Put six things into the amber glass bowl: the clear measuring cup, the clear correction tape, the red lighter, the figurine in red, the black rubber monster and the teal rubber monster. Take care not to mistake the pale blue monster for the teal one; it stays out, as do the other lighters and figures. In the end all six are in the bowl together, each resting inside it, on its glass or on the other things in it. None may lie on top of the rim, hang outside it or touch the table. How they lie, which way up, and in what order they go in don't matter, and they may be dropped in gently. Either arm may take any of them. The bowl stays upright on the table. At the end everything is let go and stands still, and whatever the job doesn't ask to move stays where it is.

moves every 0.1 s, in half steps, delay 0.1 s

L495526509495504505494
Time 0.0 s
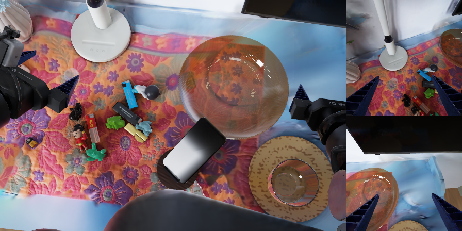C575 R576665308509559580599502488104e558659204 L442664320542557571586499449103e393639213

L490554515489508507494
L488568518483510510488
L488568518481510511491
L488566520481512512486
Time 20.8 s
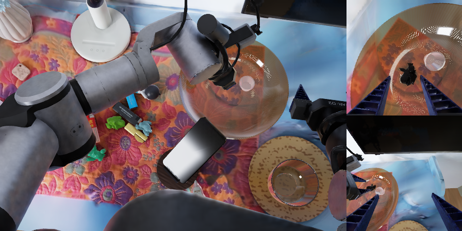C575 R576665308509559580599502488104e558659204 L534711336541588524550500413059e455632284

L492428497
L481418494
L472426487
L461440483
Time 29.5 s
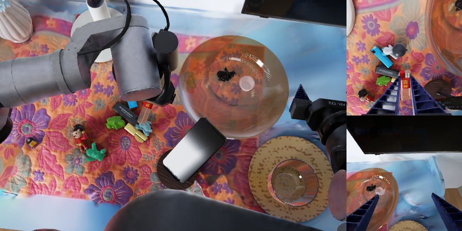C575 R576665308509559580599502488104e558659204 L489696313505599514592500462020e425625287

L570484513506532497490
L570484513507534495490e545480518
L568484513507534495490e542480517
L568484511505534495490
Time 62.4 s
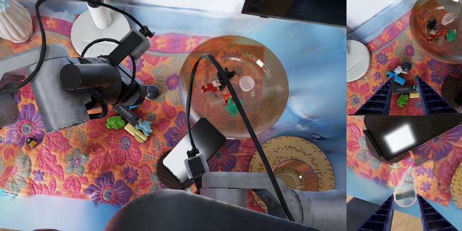C575 R519705251497599510595500531045e585633241 L482685320537584540573500432045e397627269

hold
R523492519502504502490
R545486537506510503490
R557484547508514503490
R552484544508512503490
R552484546508514503490e544460484
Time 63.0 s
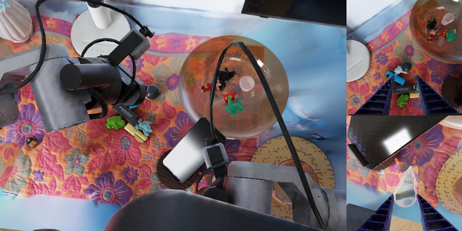C575 R528703259496599514597500525045e591629239 L482685320537584540573500432045e397627269

R552484546510514503490e540462483
R551482554512516500490
R545482555510516501490
R542484557510516501490
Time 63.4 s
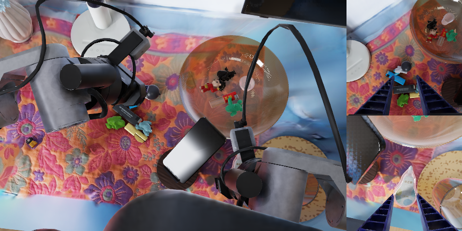C575 R538700268497598522599500515045e599622235 L482685320537584540573500432045e397627269

R538484562510516501490
R531482567512516500490
R527482571512516500490
R519484572512516500490
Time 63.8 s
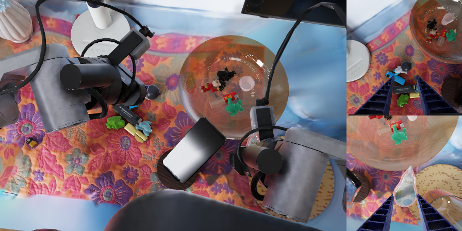C575 R545697280499596529600500504045e601619234 L482685320537584540573500432045e397627269

R516484575510516501490e485512512
R510494575510516501490e480520515
R511504573510518501490
R509518567510516499490
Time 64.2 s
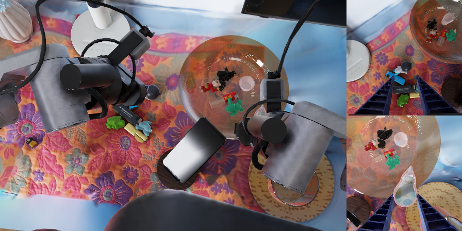C575 R548695296503593537600500492045e598621238 L482685320537584540573500432045e397627269

R509524569510514499490
R508536561508514499490
R509542557508514499490
R506550550506510499490
